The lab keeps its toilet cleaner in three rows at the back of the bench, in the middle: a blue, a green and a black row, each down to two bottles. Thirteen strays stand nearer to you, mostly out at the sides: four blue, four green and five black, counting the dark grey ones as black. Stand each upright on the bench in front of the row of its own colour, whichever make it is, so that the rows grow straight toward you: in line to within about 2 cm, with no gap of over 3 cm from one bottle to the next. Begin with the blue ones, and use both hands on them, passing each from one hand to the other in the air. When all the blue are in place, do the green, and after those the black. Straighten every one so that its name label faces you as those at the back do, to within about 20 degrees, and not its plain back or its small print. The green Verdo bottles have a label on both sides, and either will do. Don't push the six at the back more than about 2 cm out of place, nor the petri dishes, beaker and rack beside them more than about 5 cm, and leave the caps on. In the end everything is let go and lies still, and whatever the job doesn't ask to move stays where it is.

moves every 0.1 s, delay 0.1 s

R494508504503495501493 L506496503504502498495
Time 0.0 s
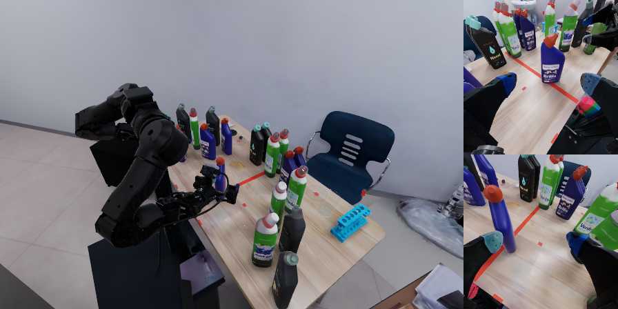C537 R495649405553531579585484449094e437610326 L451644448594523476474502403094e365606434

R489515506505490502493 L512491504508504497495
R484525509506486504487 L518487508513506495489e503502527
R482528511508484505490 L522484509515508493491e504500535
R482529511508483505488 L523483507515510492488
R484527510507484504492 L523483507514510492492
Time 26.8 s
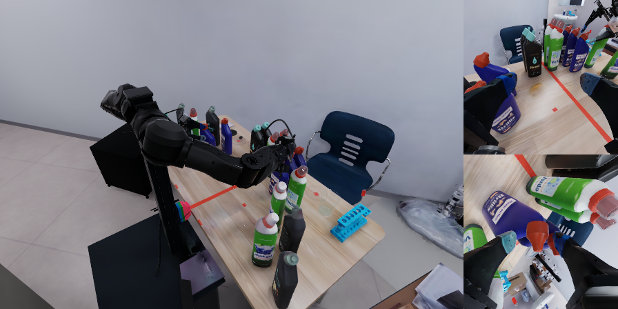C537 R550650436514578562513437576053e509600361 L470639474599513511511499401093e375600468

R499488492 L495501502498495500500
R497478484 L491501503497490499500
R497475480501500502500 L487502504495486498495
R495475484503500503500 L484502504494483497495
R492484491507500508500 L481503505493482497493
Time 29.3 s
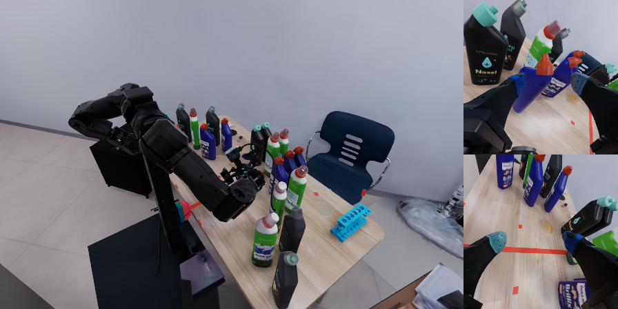C537 R498652436469533589583464543082e497611344 L425645490552513584578453459066e362600435

R469507507506504514506 Le500502489
R474508504504502511500 Le501503487
R475508504504501512506
R477508507506503514506
R482509505503502511500
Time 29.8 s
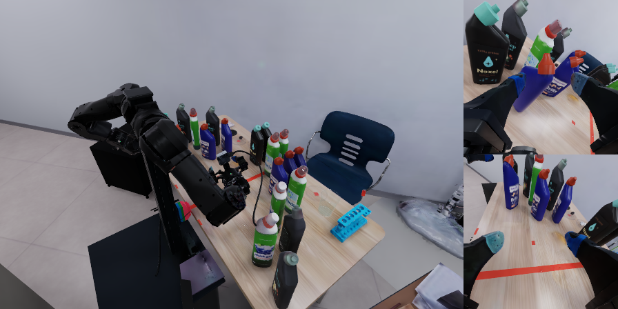C537 R485654440467516593591479536092e492617346 L425646491552514584579454459066e362601433

R485509503502502510500
R488506505503503510500e486514504 Le501502490
R486508505503503510500e484515505 Le501502489
R492505503502502507500
R496505503501501504500
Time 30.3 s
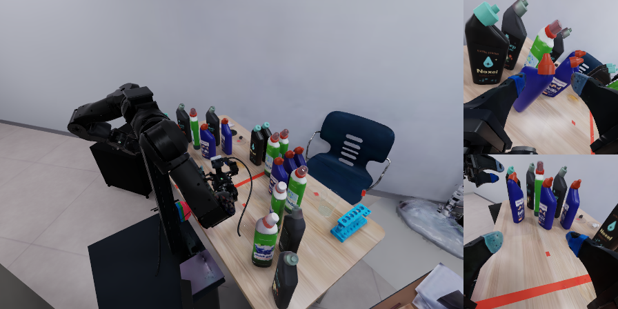C537 R478657441468506595594492532093e487623348 L425646491552514584579454459066e363601431

R496503505501501503500
R495503505501501504500
R496504504501501504500
R496504504500502503500 Le501501492
R496504504500502503500 Le501501492
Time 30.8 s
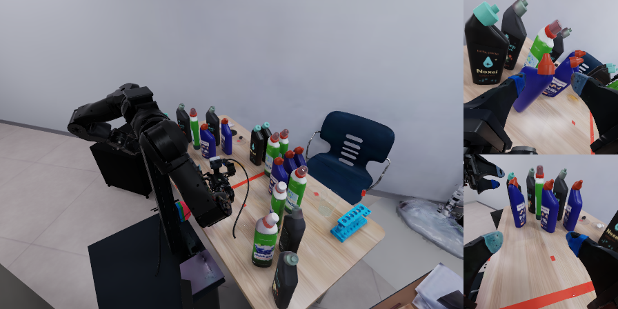C537 R475657444469502595595498531093e485625350 L425646491552514584578454459066e363601430

R496503503
R499503502
R501503500
R501502500
R501502500
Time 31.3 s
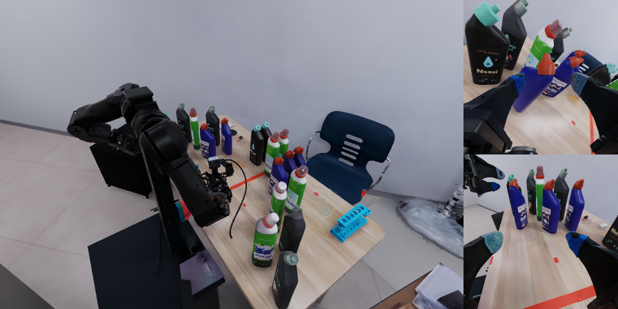C537 R474658445469501595595499531093e484626351 L425646491552514584579454459066e363602429

R501502500
hold
hold
hold
hold
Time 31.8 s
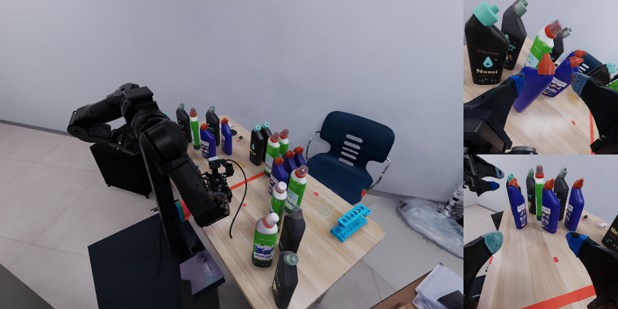C537 R474658445470501595595499530093e484626351 L425646491552514584579454459066e364603430

hold
L506502510
L512504521499498500500
L515503527
L514502525
L511502521
L506502512e506511500
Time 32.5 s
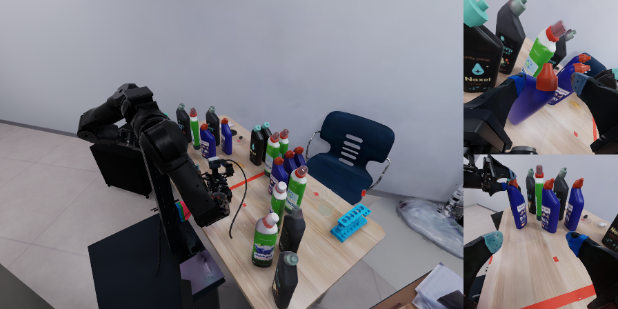C537 R474658445470502595595499530093e484626351 L431647501551514585579453461066e366609433

L502500505500500500460e504506495
L499501501500500500460
L500500500500500500460
L500500500500500500467
L500500500500500500468
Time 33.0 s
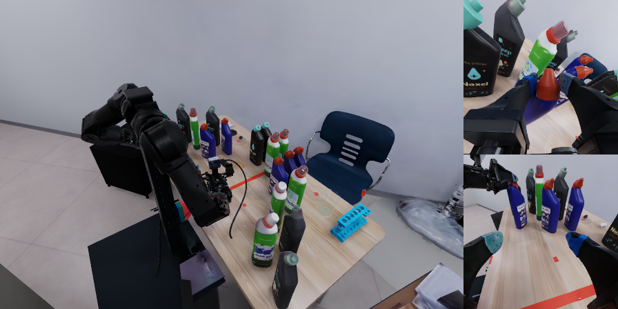C537 R474658445470502595595499530093e484626351 L432648502551514585579453460032e367611434

L500500500500500500468
L500500500500500500468
L500485500
L500470500
L500473500
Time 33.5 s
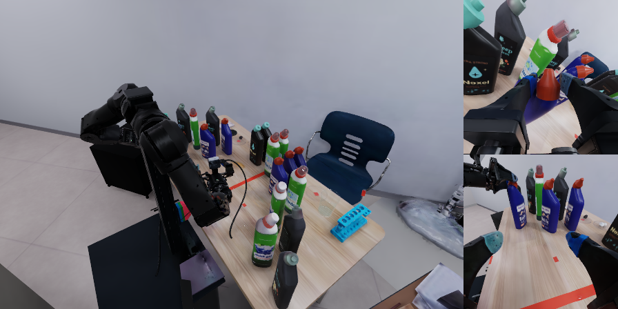C537 R474658445470502595595499530093e484626351 L430647502549521584581453465032e367610433

L505477502506501497490e499498496
L505484502506501497490e501503497
L503487502505500497490
L504486503505501497490
L504486503505501497490
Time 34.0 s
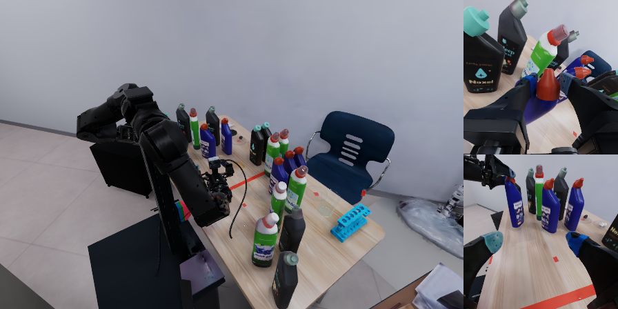C537 R474658445470502595595499530093e484626351 L430644502549520585581454464032e365608432

L504488502504501498490
L502494501
L501497501
hold
hold
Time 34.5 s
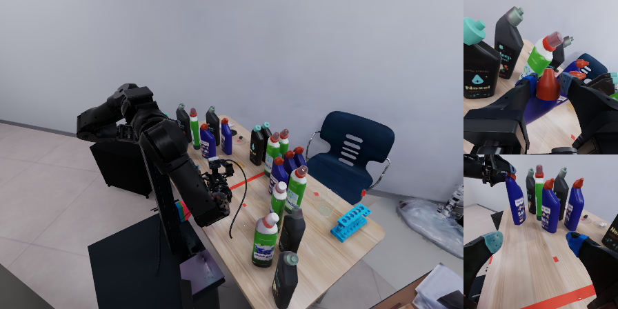C537 R474658445470502595595499530093e484626351 L431641502550516585580454461032e365607432

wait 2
L503493497500502499490
L506486494500505499490
L513488485500512500490
L518495477499517501490e495490497
L521501473498520502490e497492497
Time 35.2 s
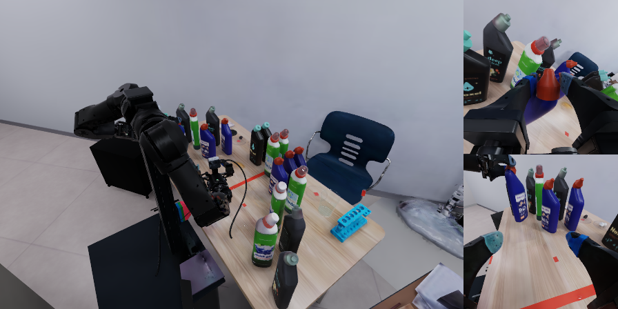C537 R474658445470502595595499530093e484626351 L437636497563514576572454449032e364604433

L520500473498519501490
L519500474499519501490
L521500473499520500490
L521501473498520501490
L520502472498520501490e500500506
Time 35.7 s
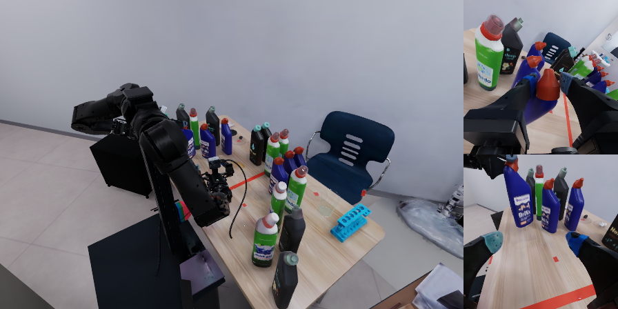C537 R474658445470502595595499530093e484626351 L448634485585514550550454427032e363601437

L520502472498520501490e502503505
L520499474498520500490
L520498476499519500490
L521499474498520500490
L521500474498519500490
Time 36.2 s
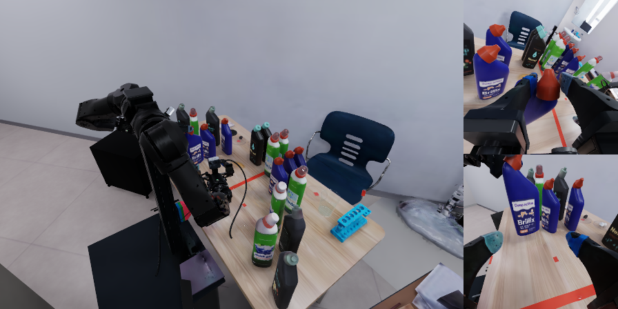C537 R474658445470502595595499530093e484626351 L458634471598515516521455413032e364601444

L520500474497519501490e509507520
L512500485497511501490e506506511
L510499487497509500490
L511500486497510500490
L512500484497512500490
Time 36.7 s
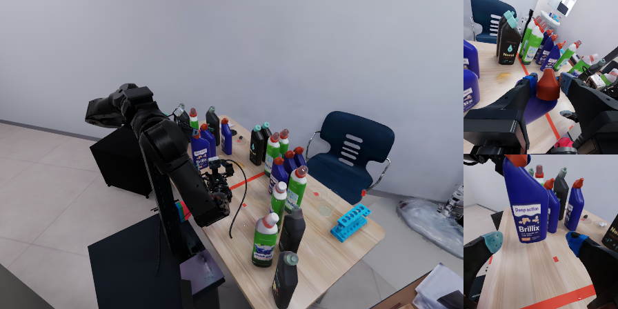C537 R474658445470502595595499530093e484626351 L466633462598516491499455411032e367603452

L508500491497507500490
L506501494497505501490
L506501492497505501490
L506500492497505500490
L505500493496504500490e506497512
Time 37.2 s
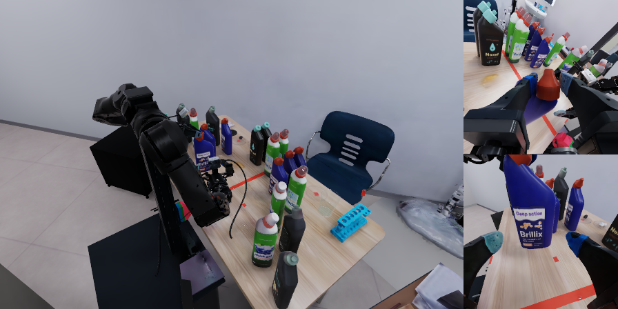C537 R474658445470502595595499530093e484626351 L470633457596515479488456411032e371604458

L504501494496503500490e506496513
L504501495497503501490
L505500496497503501490
L504500498497501501490
L501501499497500500490
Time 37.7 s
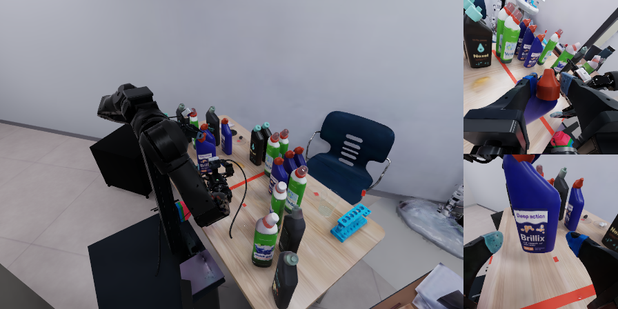C537 R474658445470502595595499530093e484626351 L472632455595515472481456412032e373603463

L500502500497499501490
L500501501497499501490
L500501501497499501490
L500501501497499500490
hold
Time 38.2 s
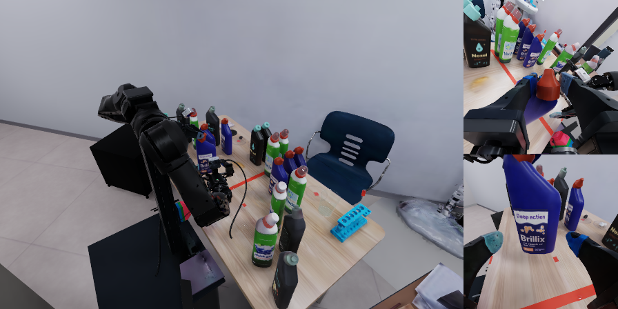C537 R474658445470502595595499530093e484626351 L472633455595516472481454413032e373604463

hold
hold
hold
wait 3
R497503507502499502500
R494506513504498503500
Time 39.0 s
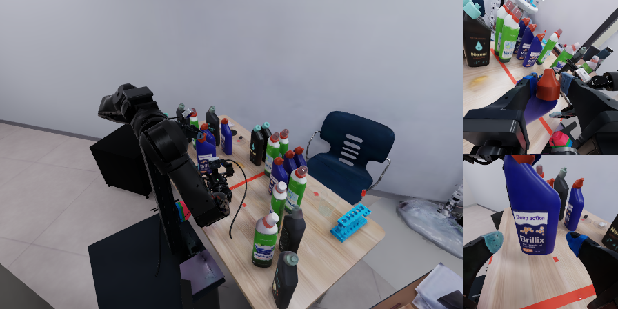C537 R474659446470500595595500530093e484627353 L472633455595515472482454413032e373604463

R492505519502498502500
R494503519
R495500517
R497500509
R498500507
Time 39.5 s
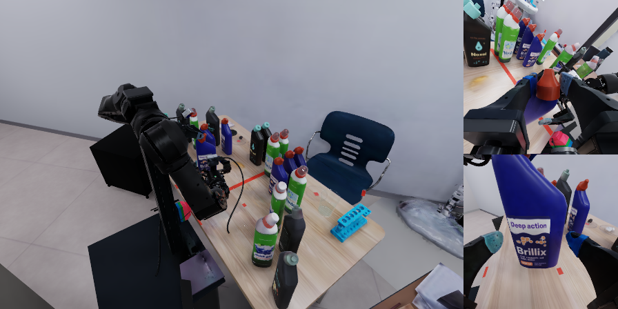C537 R471659453468497595595501532093e482630360 L472633455595515472482454413032e373604463

R498501508e494504506
R497500509e494504507
R499499508
R498501506
R499500507
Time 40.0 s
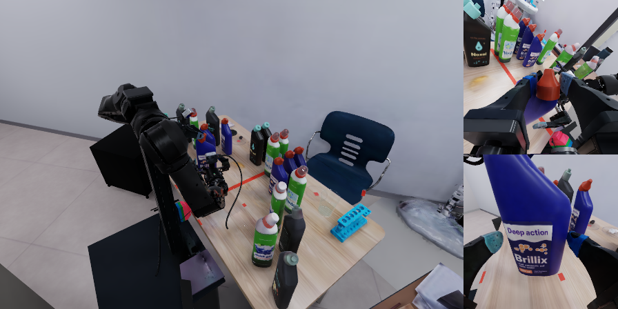C537 R469660457468497595595501532093e480631363 L472633455595515472482454413032e373604463

R498499508
R499499505501500500460
R500499502501500500460
R500499500500500500460
R500499500500500500460
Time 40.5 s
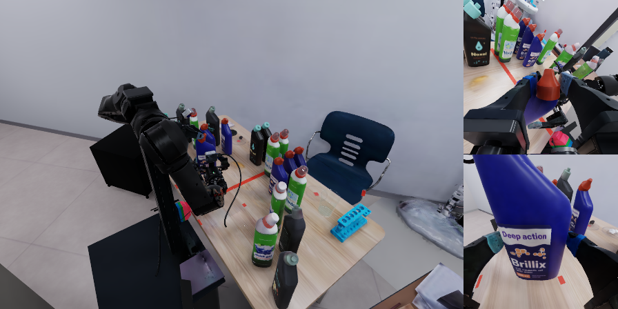C537 R469660459469497595595501531087e480632364 L472633455595515472482453413032e373604463

R500499500500499500460
hold
hold
hold
hold
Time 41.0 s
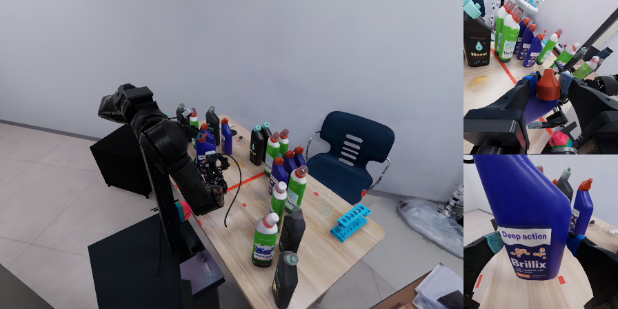C537 R469660459469497595595501531087e480632364 L472633455595515472482453413032e373604463

L500499499500500500530
L500499499500500500530
L500501499500500501526
R501491502504502502490 L497513501501500505507
R501490504504501501490 L498511502501499505500
R499493503 L498508501501499503500
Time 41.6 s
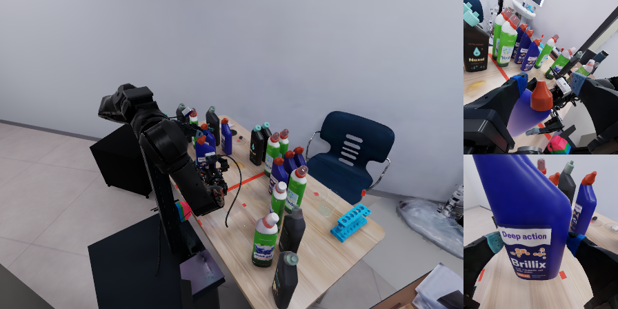C537 R469662458468500595595502532087e480632364 L472630455595512472481453414061e373603462

R500495502 L499504499
R501496502 L485501503
R501498501 L472497508
R511499497501506500490 L471499513502499501500
R521501492500512500490 L475502516503497501500e488482491
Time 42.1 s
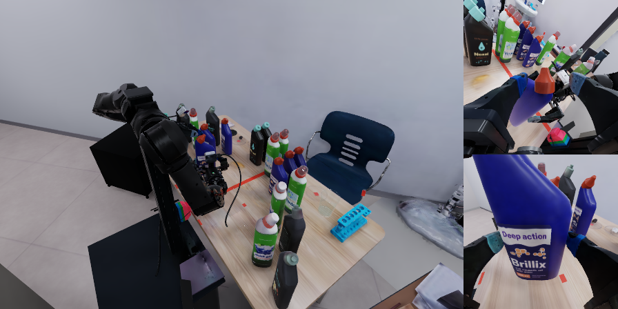C537 R471660458472498596596501528087e479632362 L463631458595514473482454413061e370599460

R531504485499517501490 L486509525508494501500e495493496
R533508481498518501490 L495515531512493501500
R522506487499512500490 L500510524509494500500
R522505487499513500490 L504507524512498498500
R527504485499516500490 L507506528517502497500e513499521
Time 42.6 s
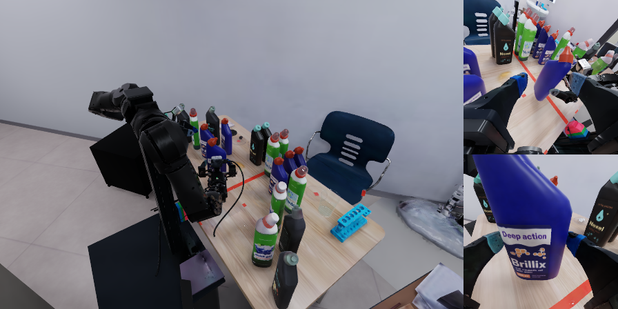C537 R483661453495498600600502505087e477632357 L461635468597517482488468406061e369597461

R523506486498513500490 L506504524513501498500e513493523
R523507486498512500490 L506504523513502501500
R526505485499515500490 L508506526516503501500
R522505487499512499490 L507502523513502500500
R524505486498512499490 L508502523513500503500e514488518
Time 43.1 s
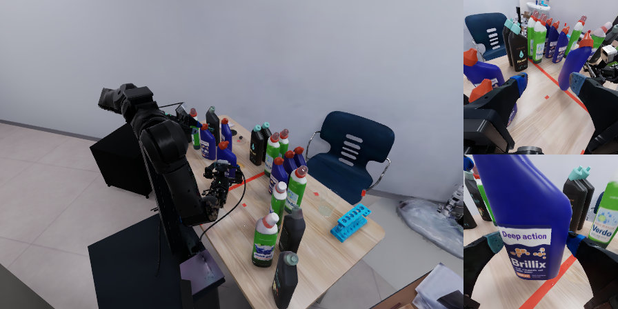C537 R497663446523499597597502477087e474632353 L464638481596522483484493402061e375595469

R527505485498515500490 L511504527516500506500e516485520
R522506487498513500490 L509501522512500504500
R522505487499512499490 L509501520511499506500
R525505486499514499490 L510504523514499510500
R522506487498512499490 L509498520512499506500
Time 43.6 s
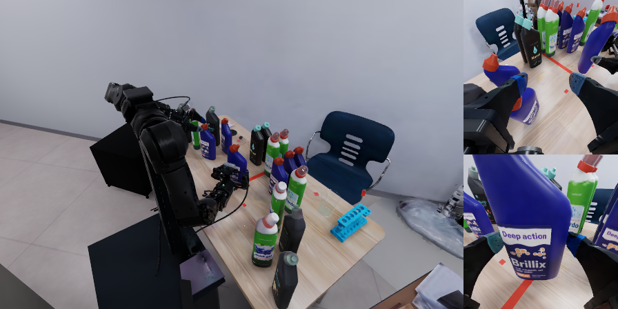C537 R509663441544499590590503456087e472632353 L468639490593535489484510402061e380593475

R524507486497513499490 L510495519512501505500
R526507485498515499490 L510498520514503509500
R521506487498512500490 L510494517511502505500
R523506486497512499490 L509493515510503505500
R527506485497514499490 L509496515511506508500
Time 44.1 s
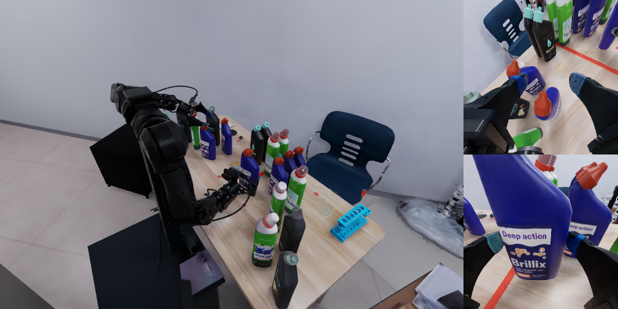C537 R521665435563500577577504437087e470633355 L472638498587548493478527406061e383594477

R523506488497512499490e494504508 L509493514509504504500
R525504487497512498490e495503510 L505494508504501500500e505496505
R527504486498514499490 Le502490504
R521505488498511499490 L499499502
R520505490497510498490 L501497502
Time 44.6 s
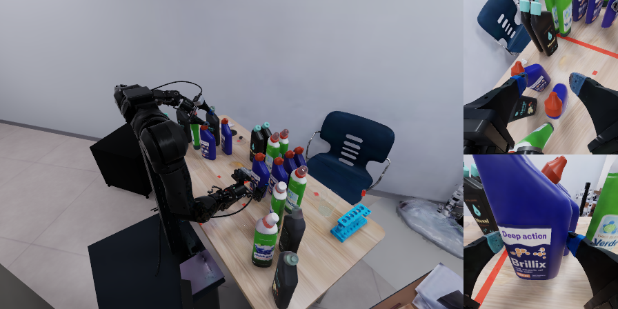C537 R533667428581502559559503419087e468635360 L474637501585552493472532409061e386595478

R518506492498508498490
R515506494498506499490
R509508495497503498490
R503511499497500498490
R501513500497499498490 Le501492503
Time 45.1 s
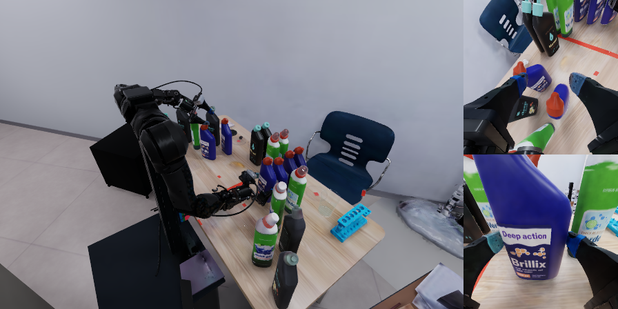C537 R538670426586502551551503414087e469635365 L474637502585552493473533410061e386595478

R501511500498499499490 Le501492503
R502508500
R501508500498499498490
R501508500498498498490
R502509500497498499490
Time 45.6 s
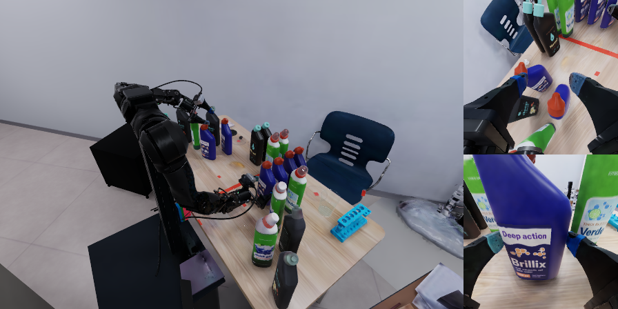C537 R538675426586501550550503414087e470635370 L474637502585552494473533410061e386593479

R502506499497499499490
R500506499497499500490
R499506498497499501490
R499506498497498501490
R499506498497498501490
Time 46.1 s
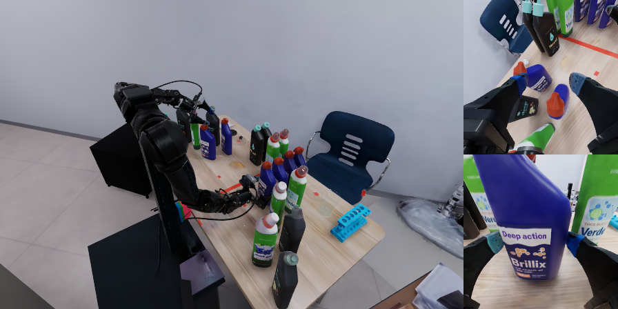C537 R539675427587500550550503414087e471635372 L474637502585552493473533410061e386593479

R499506498497498500490
R498506499
R500505499
R500504498
R500504498
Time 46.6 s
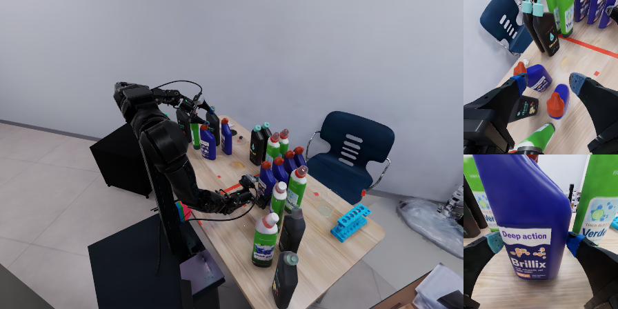C537 R539675427586499552552501414087e471635372 L474637502585552493473533410061e386593479

R499503498
R499503499
R500502499
R500502499
R500502499
R500502499
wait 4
R500501500500501501514
R500501500500500501507
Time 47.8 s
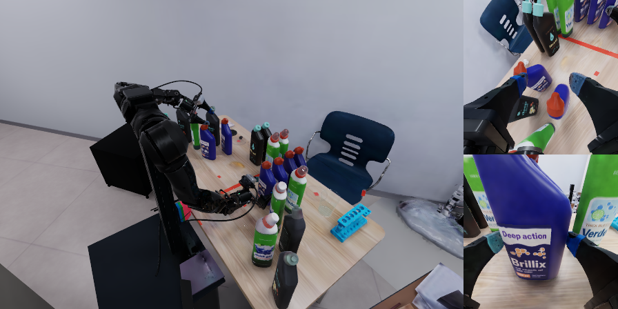C537 R539675427585499552552501415087e471635372 L474637502585552493473533410061e386593479

R500501500500500501506
R499496501
R499496501
R500497500
R489498493 L500501500501499506500
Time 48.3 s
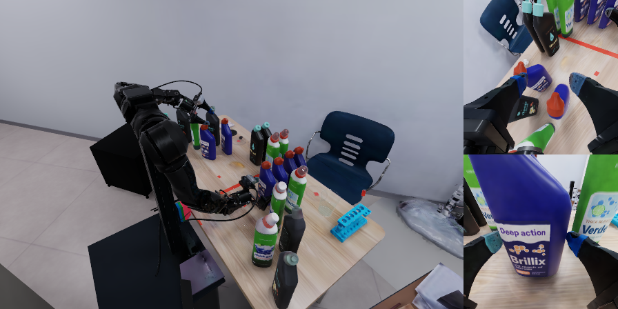C537 R539676427586501552552502414092e470635370 L474637502585552493473533410061e386593479

R477499486 L500501500503498511500
R468501485 L494499500503497514500
R468499487500498500500 L487499500502496516500
R469491504502493499500 L478499502501496516500
R470486516503489498500 L473499501499496514500
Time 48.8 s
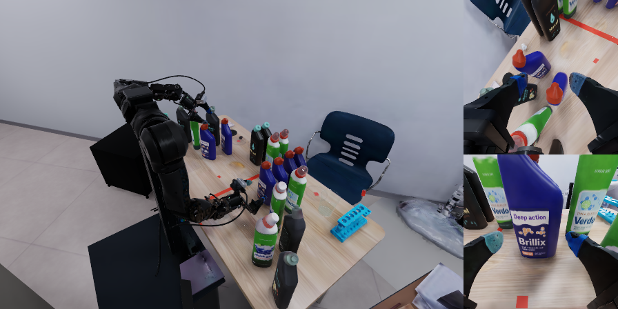C537 R526675421584500554554501416092e464636362 L470637503571570501473529408061e386588479

R479488517503491498500 L479502502499497510500
R481487518503491498500 L482507500500499507500
R478486521502489498500 L483509499499499505500
R474483525503487497500 L481509500500499505500
R474482524503487497500 L489506499500500503500
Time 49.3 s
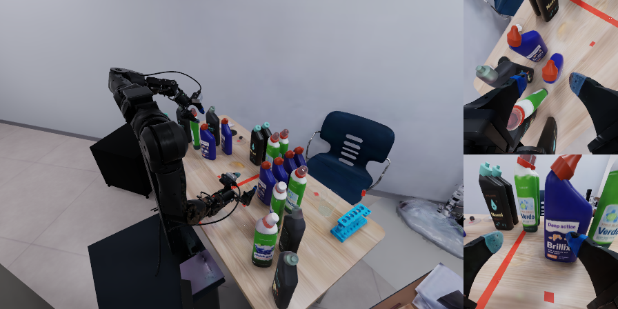C537 R515667431573493568568502427092e462636358 L460638504562578503473526407061e384579479

R474483524503487498500 L495504498
R474483525503487498500 L499502498
R475483524503488498500 L499502498
R478484521503489498500 L499502499
R482486518503491498500 L499502499
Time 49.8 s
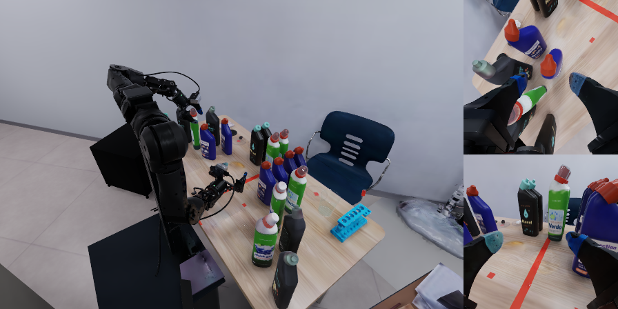C537 R504660442558488581581502442092e462635357 L459639504561579503473525407061e384577478

R486488515503493498500
R491492510502495499500
R493493510501496499500
R494493511501496499500
R495493511502496499500
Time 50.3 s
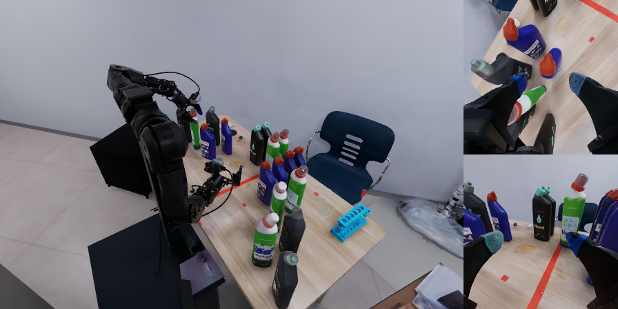C537 R499657446551485585586501449092e463635358 L459639504561579503473525407061e384577478

R496493510502497500500
R496494509501497500500
R495495509
R495494509501497499500
R496494508502498499500
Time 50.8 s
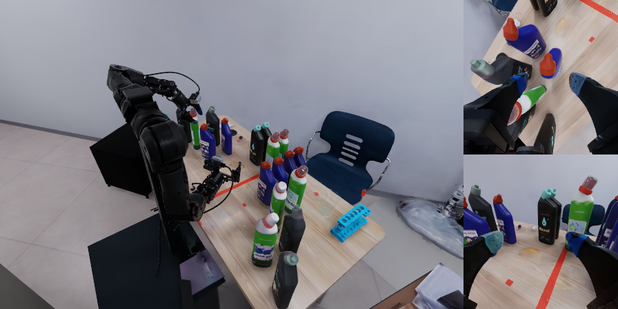C537 R498656450547484587588501452092e464636359 L459639504561579503473525407061e384577478

R498496505
R498498503
R499500502
hold
R499499501
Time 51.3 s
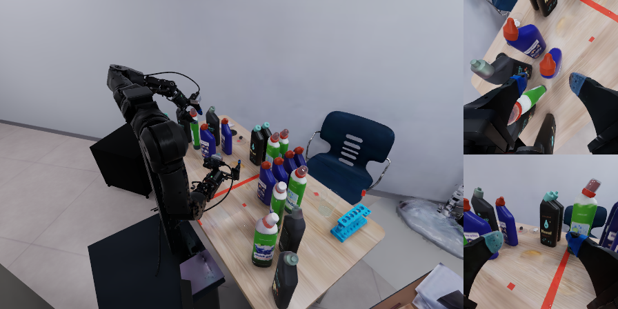C537 R498655451547483587588501453092e464636360 L459639504561579503473525407061e384578479

hold
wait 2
L507511500
L513521500500499500500
L518526499
L518521501
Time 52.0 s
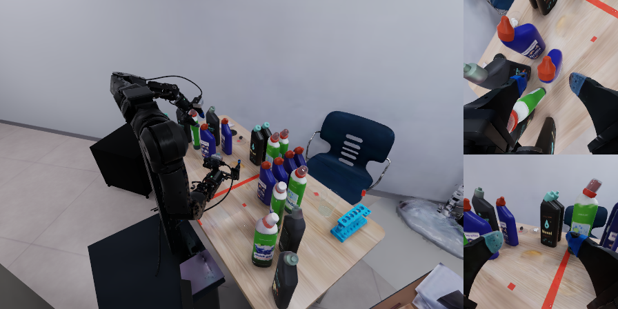C537 R497655451547483587588501453092e464636360 L462647503560580503472524407061e385586479

L517515503
L511507503
L505502502500499499460
L502500501500500500460
L501499501501500500460
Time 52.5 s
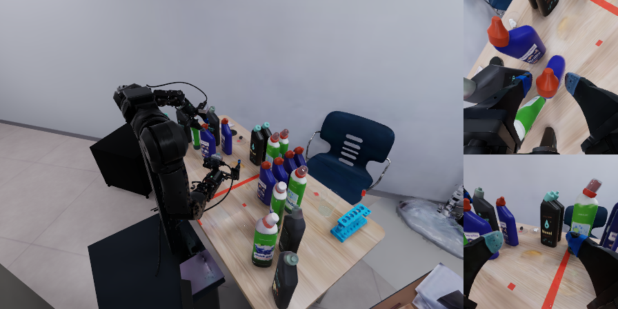C537 R497655451547483587588501453092e464636360 L467650504561579503473525407033e388597479

L501499500500500500468
L500500500500500500468
L500500501500500500468
L500485501
L501469500
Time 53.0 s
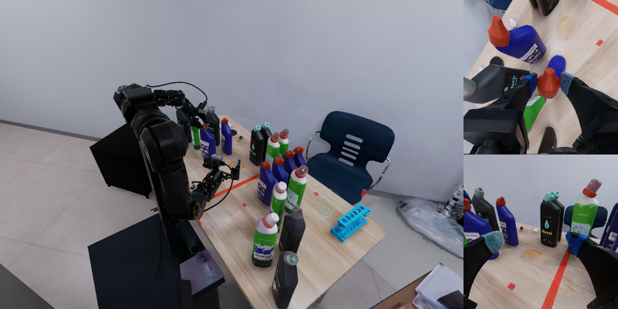C537 R497655451547483587588501453092e464636360 L465650504558581503472523407032e388596479

L502473501
L510478503502500494490
L510486502501499494490
L507489501500500496490
L507489502500500496490
